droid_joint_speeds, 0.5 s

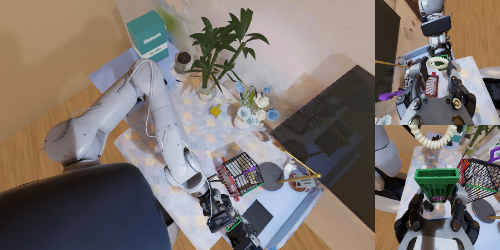R joints 15 -33 -46 -85 -69 -40 -60, 353 -164 213, -17 94 -30, 96 23 16, 68. L joints -8 -59 13 -124 29 14 -23, 324 -130 313, 30 -82 -48, -92 -12 -36, 44. Camera 230 -11 1020, 15 33 -93, 91 -41 0

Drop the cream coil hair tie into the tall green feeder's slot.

[0.00, 0.00, 0.00, 0.00, 0.00, 0.00, 0.00, 0.57, 0.18, -0.07, -0.02, 0.09, 0.17, 0.09, 0.15, 0.72]
